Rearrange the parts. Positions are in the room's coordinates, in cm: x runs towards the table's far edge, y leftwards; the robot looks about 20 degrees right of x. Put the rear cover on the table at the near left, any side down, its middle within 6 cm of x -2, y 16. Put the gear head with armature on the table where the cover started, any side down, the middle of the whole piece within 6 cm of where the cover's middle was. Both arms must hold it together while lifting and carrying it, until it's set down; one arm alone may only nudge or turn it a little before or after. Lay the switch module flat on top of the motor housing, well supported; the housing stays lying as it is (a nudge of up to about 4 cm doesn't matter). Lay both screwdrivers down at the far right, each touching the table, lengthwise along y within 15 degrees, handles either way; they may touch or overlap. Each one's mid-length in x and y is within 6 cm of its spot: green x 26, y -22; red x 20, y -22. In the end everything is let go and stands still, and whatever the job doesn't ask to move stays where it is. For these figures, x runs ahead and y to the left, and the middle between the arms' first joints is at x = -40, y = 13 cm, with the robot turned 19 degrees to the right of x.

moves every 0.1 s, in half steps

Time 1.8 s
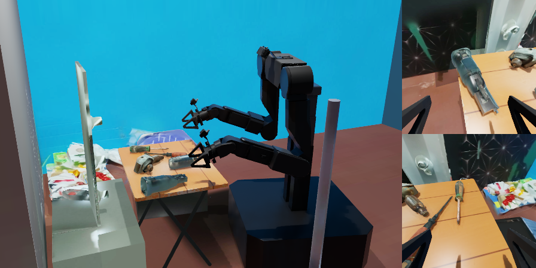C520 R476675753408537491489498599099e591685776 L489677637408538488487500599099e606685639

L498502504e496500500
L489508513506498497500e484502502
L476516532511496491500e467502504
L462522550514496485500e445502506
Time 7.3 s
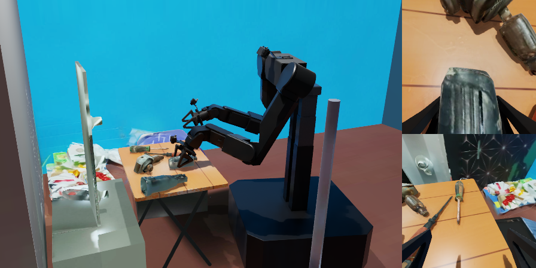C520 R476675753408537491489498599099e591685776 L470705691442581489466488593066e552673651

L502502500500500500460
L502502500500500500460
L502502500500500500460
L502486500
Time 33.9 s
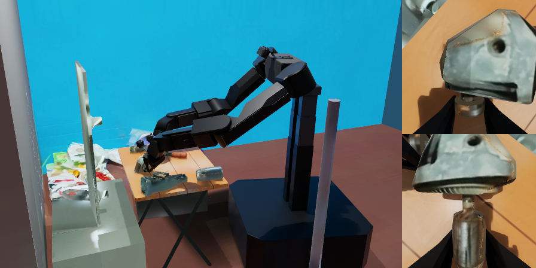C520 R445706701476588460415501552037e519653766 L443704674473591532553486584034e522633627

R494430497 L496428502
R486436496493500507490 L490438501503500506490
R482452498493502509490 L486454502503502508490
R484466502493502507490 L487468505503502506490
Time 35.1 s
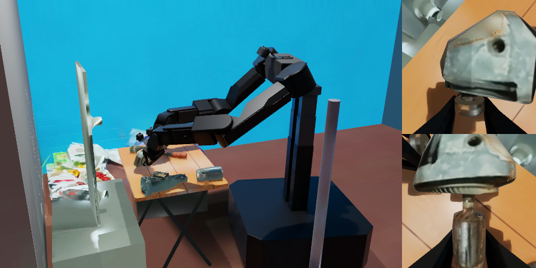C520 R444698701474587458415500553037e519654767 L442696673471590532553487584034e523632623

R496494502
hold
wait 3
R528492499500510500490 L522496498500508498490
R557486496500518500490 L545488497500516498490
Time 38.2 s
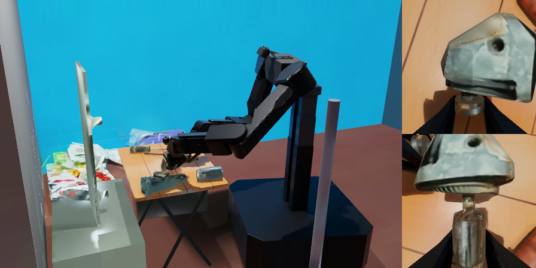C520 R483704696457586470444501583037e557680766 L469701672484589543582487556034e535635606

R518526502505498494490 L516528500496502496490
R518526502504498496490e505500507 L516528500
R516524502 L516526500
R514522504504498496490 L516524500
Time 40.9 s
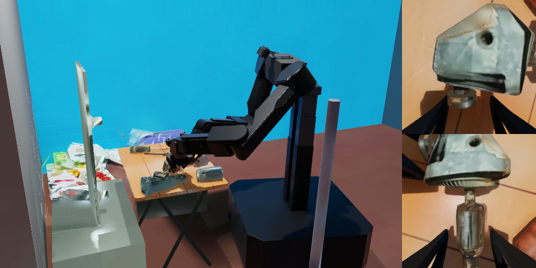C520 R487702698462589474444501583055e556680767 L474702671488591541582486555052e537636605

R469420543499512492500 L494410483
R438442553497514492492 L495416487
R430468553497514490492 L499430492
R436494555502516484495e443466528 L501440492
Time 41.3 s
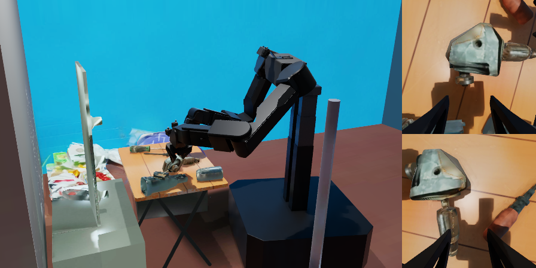C520 R478692707468591474452508587047e549676769 L474689668488590541582486555052e538631600

R457508540501512488500e456472529 L498458496
R455504543505510491495 L496476498
R457506540500510482495 L498490500
R438500549500514480500 L500494500
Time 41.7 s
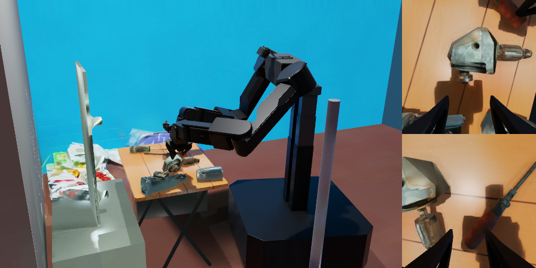C520 R470693714477594476459513590042e541671773 L473685668487590541583487555052e539629599

R449494541501512490500e451460529 L500494498
R453500547503510490494 L500494498
R457508542500508482494 L498494498
R444510552500514480500 L498496500
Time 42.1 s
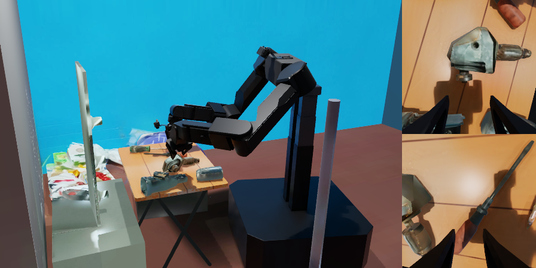C520 R461694722485596477467517593036e532664777 L474685668487590541582487555052e539629598

R451496547503510490500 L498496500
R457498542499510488495e459452524
R453504543496510483495e453446521
R439504562502514484500
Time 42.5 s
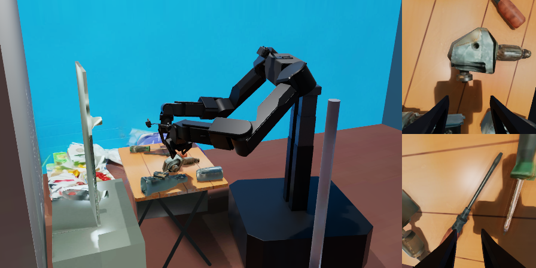C520 R452693729493597476475522594032e524655781 L474685668487590541582487555052e539629598

R455496545499512488500
R468502531497508488494
R473506527497508490494e469454511
R469500529497510490500e466448512
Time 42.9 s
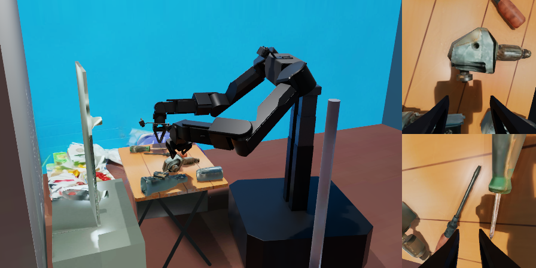C520 R446694734499596473481527595026e518648781 L474685668487590541582487555052e539629598

R470494537505504494500
R477498528501506494500
R486504519501504494500
R487502513499504494500e482468502
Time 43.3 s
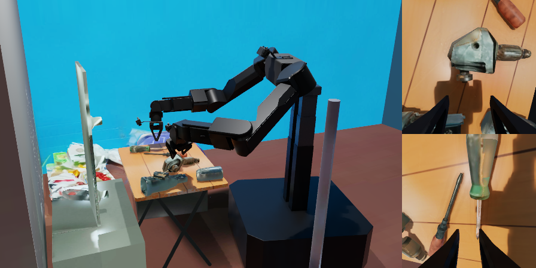C520 R443694739502596472485527595026e515643782 L474685668487590541582487555052e539629598

R485498506e479464504
R482496520504502498500
R485498523500504496500
R490500517
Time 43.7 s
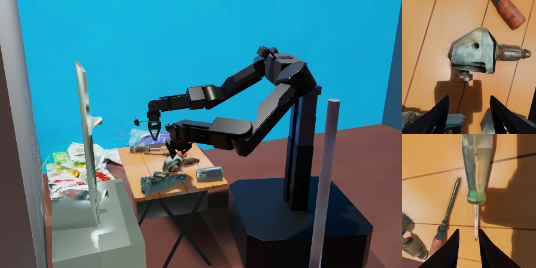C520 R440694741504596473486528595026e512638782 L474685668487590541582487555052e539629598

R495498508
R496496500e494486503
R496494500e494486503
R493494509
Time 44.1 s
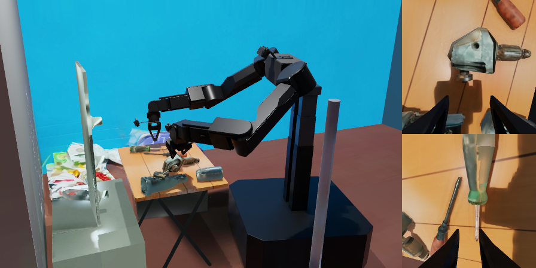C520 R440694740504596472486529595026e511637782 L474685668487590541582487555052e539629598

R493494507
R496496504
hold
hold
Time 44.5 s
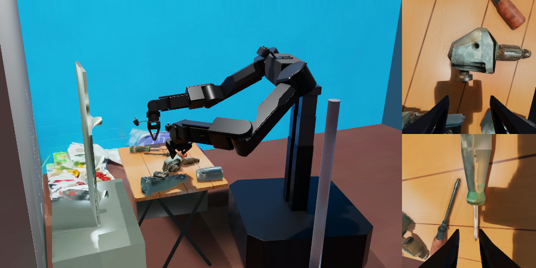C520 R440693740504596472486528595026e511636782 L474685668487590541582487555052e539629598

hold
hold
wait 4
R502522500
R504538498
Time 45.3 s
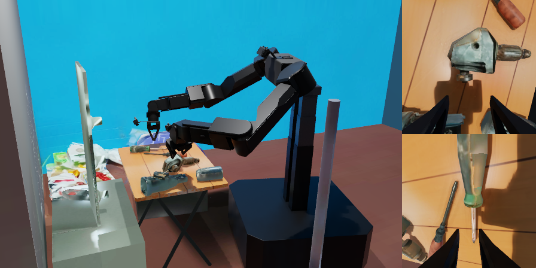C520 R439695742502596472487528595026e511636782 L474685668487590541582487555052e539629598

R510542497
R511540487
R512540479
R515538473
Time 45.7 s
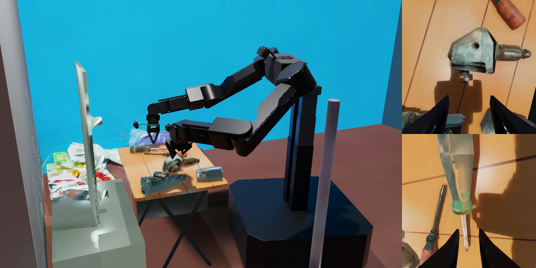C520 R438699744501596473488527596026e511636781 L474685668487590541582487555052e539629598

R515534472e494498481
R515532475e494498483
R511528489504496496500
R504520484
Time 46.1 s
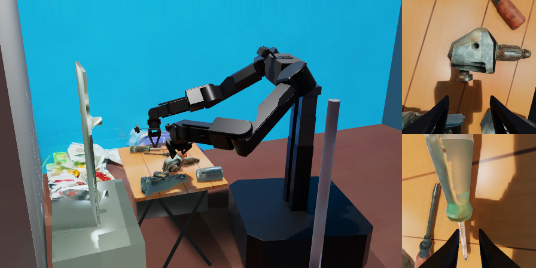C520 R440705743503596473489527595026e510636780 L474685668487590541582487555052e539629598

R505518476
R505512472
R507512477
R508512479
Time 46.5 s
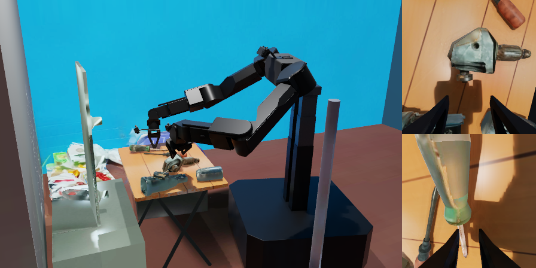C520 R439705742503596472488528595026e510636779 L474685668487590541582487555052e539629598

R508512479
R510512479
R510512479
R506508481
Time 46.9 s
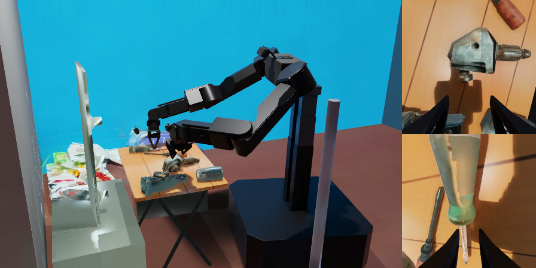C520 R439706740503596472487528595026e509636778 L474685668487590541582487555052e539629598

R505506491
R504504498
R504504500
R504502500
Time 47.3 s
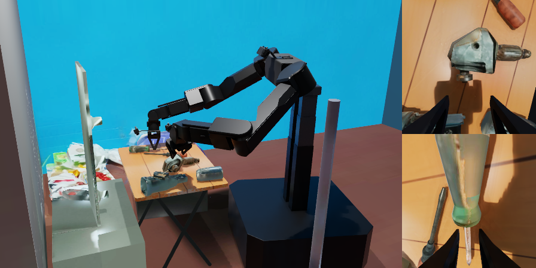C520 R440706740503596472487528595026e509636777 L474685668487590541582487555052e539629598

hold
hold
hold
R498496500
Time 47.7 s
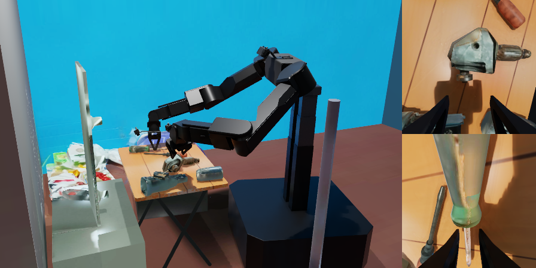C520 R440707739504596472487528595026e510636777 L474685668487590541582487555052e539629598

hold
hold
hold
R498500502500502500475
R498500502500502500475
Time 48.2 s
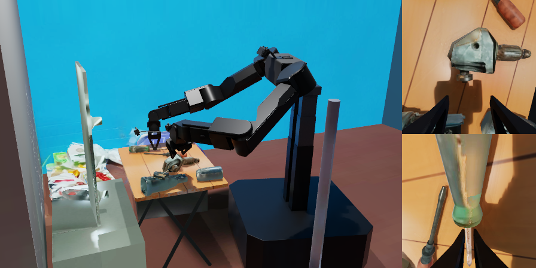C520 R440707739504596472487528595009e510636777 L474685668487590541582487555052e539629598

R500500502500500500489
R500500502500500500494
R500500502500502500494
R500500502500502500494
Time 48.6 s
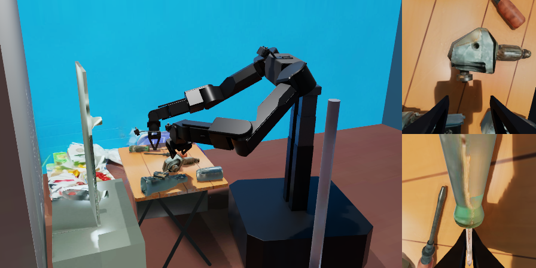C520 R440707739504596472487528595007e510636777 L474685668487590541582487555052e539629598

R500482502
R500462502
R494444499
R492434497
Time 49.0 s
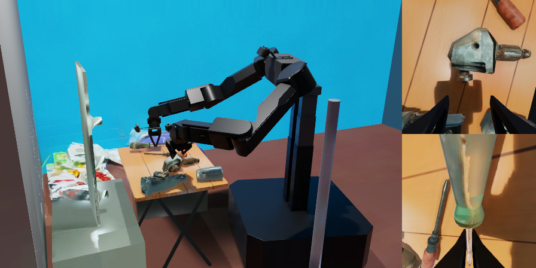C520 R441701740505596474489527596007e510636780 L474685668487590541582487555052e539629598

R493452493
R492474495497498506494
R494488497
R494490499
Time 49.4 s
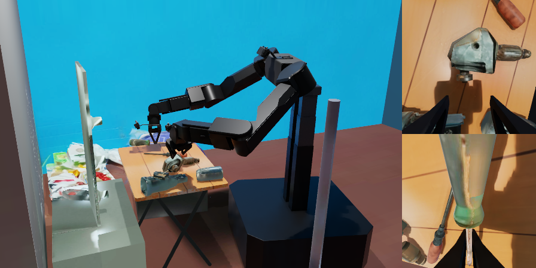C520 R441698739504596473487527595007e511636782 L474685668487590541582487555052e539629598

R494490501
R496492502
R496492502
R496494502
R496496500
R498496500
R498496500
R496496500
R498496500
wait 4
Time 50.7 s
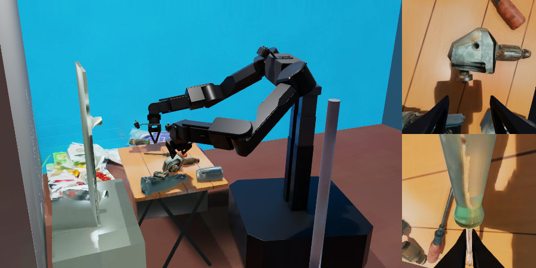C520 R441697740504596473488527595007e511636782 L474685668487590541582487555052e539629598

hold
hold
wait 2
R493502489494510499494
R486502478490522499494
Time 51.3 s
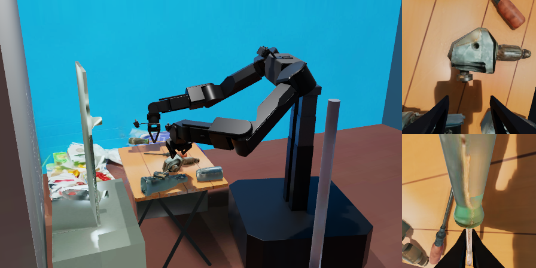C520 R439696740501596471493529596007e511636782 L474685668487590541582487555052e539629598

R484504464486530496494
R486508448484532496494
R487510438482532498494
R486510442482532500494
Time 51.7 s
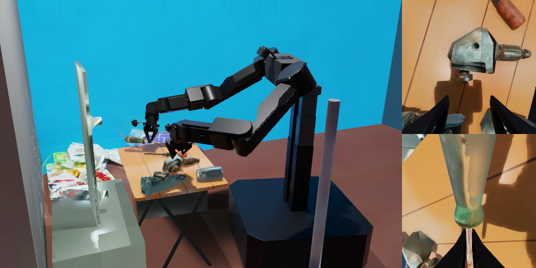C520 R433695734491592463516538591007e510637778 L474685668487590541582487555052e539629598

R490516449484532500494
R496522449484532498494
R500526446482530498494
R502530442482530500494
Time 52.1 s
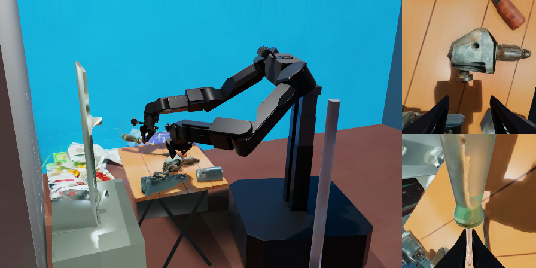C520 R428694729476587458537549579007e511640773 L474685668487590541582487555052e539629598

R500530444484530500494
R500526442484530500494
R499520439484530502494
R499520437483530504494
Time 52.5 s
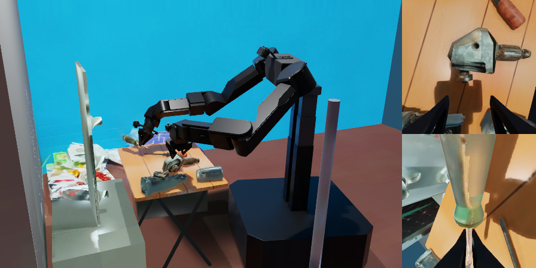C520 R423695723460582459553557563007e513645766 L474685668487590541582487555052e539629598

R501522438485530504494
R501522436485528506494
R499522436485528508494
R501526438485528506494
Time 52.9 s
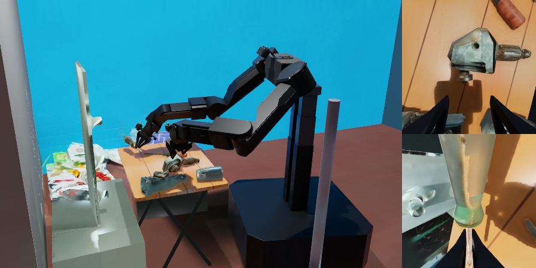C520 R418696717443574465560567544007e515650758 L474685668487590541582487555052e539629598

R512526449490516499494
R519538460492504495494
R515546475496504496494
R518552480497504494494
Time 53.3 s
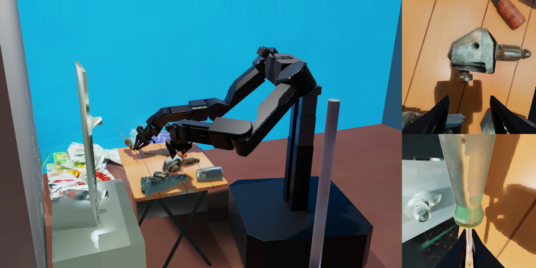C520 R417698715438572467561570537007e516651754 L474685668487590541582487555052e539629598

R520546468497502494494
R520540466496500496494
R522540466497500494494
R519538472496502496494e501500492
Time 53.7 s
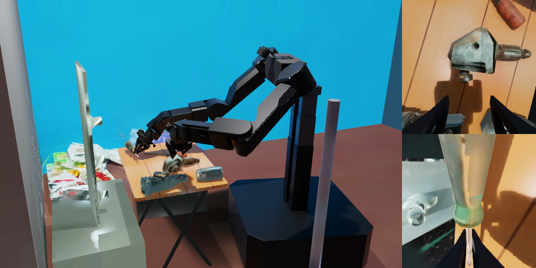C520 R417702713437571468563571533007e517651753 L474685668487590541582487555052e539629598

R517538472496500496494e499498492
R516532486504496496494
R515524490503500494494
R509512487
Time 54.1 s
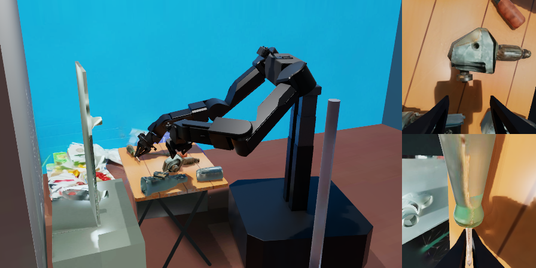C520 R418705712438572468564570533007e516651753 L474685668487590541582487555052e539629598

R510510485
R510508483
R510508483
R508508483
R508508487
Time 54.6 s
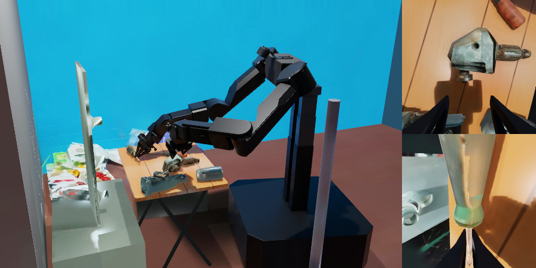C520 R419705710438572468564570533007e517651752 L474685668487590541582487555052e539629598

R505506492
R504506500
R504506500
R502504500
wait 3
R498498498500498500514
R492492495500500500514
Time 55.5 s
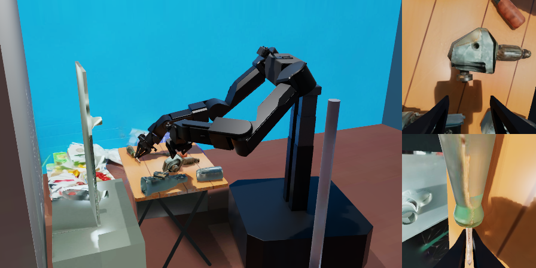C520 R419706710439572468564569533013e517652752 L474685668487590541582487555052e539629598

R504466502500500500512
R513434508
R501434506497498510500
R513450528508490505500
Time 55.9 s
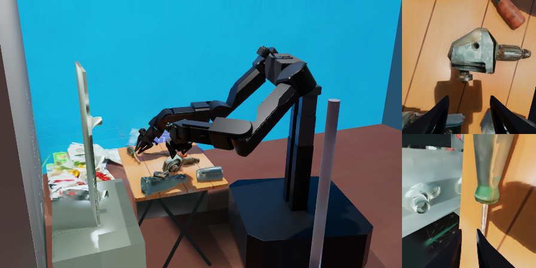C520 R422697708441573465564568535019e519654753 L474685668487590541582487555052e539629598

R528460553517484496500
R516462556514488502500
R514466556518482504500
R528476551522474498500
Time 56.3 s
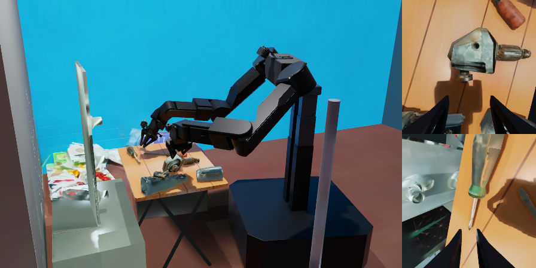C520 R428691715449578465560562551019e519654762 L474685668487590541582487555052e539629598

R529480564528472501500
R528482570528472503500
R531484564528470505500 L499504530498488504500
R532482558528470505500 L499506560497478508500
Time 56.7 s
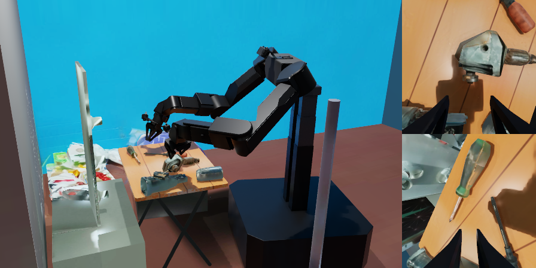C520 R434687725455584470547551572019e518650776 L471684667480591537576490564052e539630599

R520492538518484504500 L515506564502494504500
R516490534515484506500 L525514581504496504500
R524486535517476506500 L512518572497480506500
R519486544517482506500 L520516571500488504500
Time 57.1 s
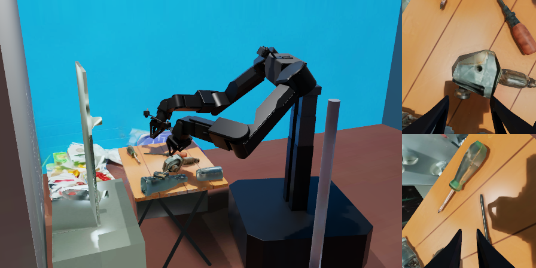C520 R438686730457586473534543583019e519647785 L471684678471590533568495573052e537635604

R518486552517484508500 L524514589501490506500
R524484541517476508500 L515516582497480508500
R522486535515480508500 L526520577500488502500
R519490542515482510505 L527520585500490502500
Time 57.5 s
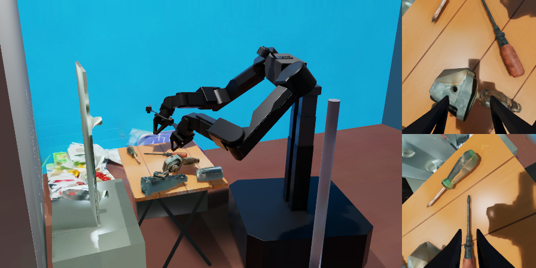C520 R442683736455586476519536591020e521643794 L471685691461588526557501582052e533641615

R526488537515476510505 L515520578493480505500
R526494539515482508500 L520520575496486502500
R527496543515482508500 L523524583498488500500
R532496536515476508500 L512530570494478503500
